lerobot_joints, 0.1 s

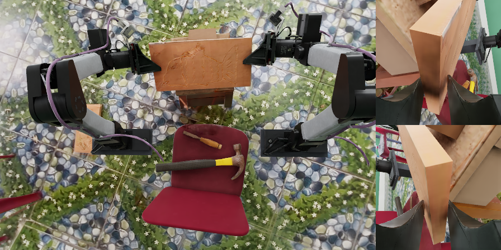R joints 2 103 41 2 -69 2, 280 -139 416, 15 94 -31, 46 -34 -82, 29. L joints 6 101 38 -8 72 9, 261 176 411, 20 -94 -29, -42 -35 84, 29. Camera 0 5 1219, 7 7 -100, 1 -100 -7
{"right_j1.pos": 2.1, "right_j2.pos": 103.0, "right_j3.pos": 41.4, "right_j4.pos": 2.2, "right_j5.pos": -68.9, "right_j6.pos": 2.0, "right_grip.pos": 34, "left_j1.pos": 5.9, "left_j2.pos": 101.2, "left_j3.pos": 38.2, "left_j4.pos": -8.3, "left_j5.pos": 72.3, "left_j6.pos": 9.3, "left_grip.pos": 33}

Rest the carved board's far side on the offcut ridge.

{"right_j1.pos": 2.4, "right_j2.pos": 104.6, "right_j3.pos": 42.0, "right_j4.pos": 3.7, "right_j5.pos": -69.1, "right_j6.pos": 2.1, "right_grip.pos": 0, "left_j1.pos": 4.7, "left_j2.pos": 102.7, "left_j3.pos": 39.6, "left_j4.pos": -5.0, "left_j5.pos": 71.1, "left_j6.pos": 8.2, "left_grip.pos": 0}
